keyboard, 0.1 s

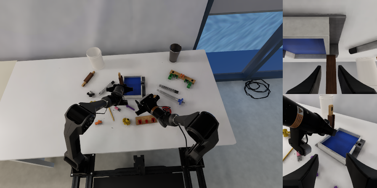R -25 854 443, -57 39 72, 77 -4 63, 51. L -155 904 570, 1 64 77, -100 1 1, 31. Camera 979, -2 87 49, 100 3 0

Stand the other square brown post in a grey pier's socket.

R> x1 L> a6 r3 s1 q2 l3
